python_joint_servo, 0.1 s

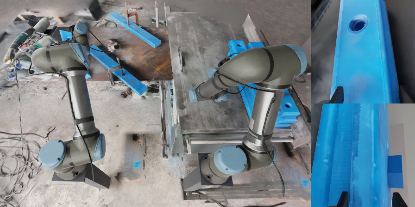R joints -77 -122 -127 9 25 -26, 587 -622 127, 44 -82 -36, 4 -38 93, 63. L joints -75 -148 -63 -29 115 1, 875 592 30, 33 52 -79, 42 -83 -37, 79. Camera -188 -46 955, 52 -1 -85, 2 -100 2
right.servo_j([-1.343, -2.124, -2.209, 0.161, 0.444, -0.457])
right.gripper.move(0.063)
left.servo_j([-1.303, -2.590, -1.102, -0.514, 2.015, 0.016])
left.gripper.move(0.079)

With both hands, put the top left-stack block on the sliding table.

right.servo_j([-1.366, -2.148, -2.186, 0.202, 0.457, -0.502])
left.servo_j([-1.280, -2.542, -1.200, -0.462, 2.024, 0.009])
left.gripper.move(0.080)
